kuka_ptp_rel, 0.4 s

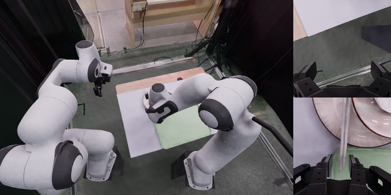R joints 36 8 8 -152 -3 160 -20, 301 -9 77, 0 0 -100, 36 -93 0, 27. L joints 0 -41 1 -154 -1 111 45, 319 312 318, -4 -2 -100, -100 -2 4, 85. Camera -183 33 1122, 50 2 -86, 7 -100 2

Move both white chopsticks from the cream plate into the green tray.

R: PTP_REL {A1 0.17, A2 0.19, A3 -0.18, A4 0.11, A5 -1.09, A6 0.00, A7 1.22}
